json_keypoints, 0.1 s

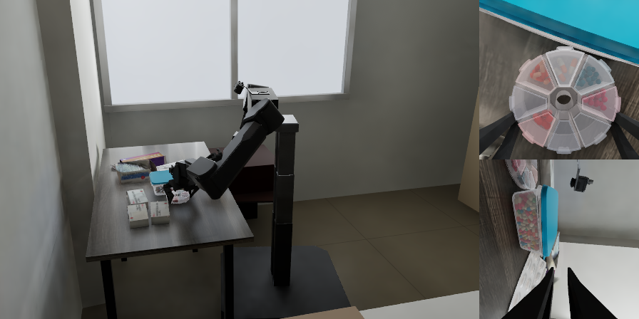R 378 -59 103, 97 24 -8, 7 6 100, 16. L 474 134 14, 17 -26 -95, -84 -55 0, 99. Base. Camera 288 1880 829, -4 -94 -34, -100 4 0
{"right": {"points": [262.2, -88.2, 113.2, 376.9, -60.4, 85.2, 379.5, -58.3, 121.4]}, "left": {"points": [453.9, 164.8, 128.4, 424.4, 100.9, 14.4, 524.0, 166.2, 14.2]}, "base": [0.0, 0.0, 0.000]}

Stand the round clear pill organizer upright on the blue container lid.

{"right": {"points": [262.2, -88.3, 113.2, 376.9, -60.5, 84.9, 379.5, -58.2, 121.5]}, "left": {"points": [453.8, 164.8, 128.4, 426.2, 102.1, 14.4, 522.1, 164.9, 14.3]}}
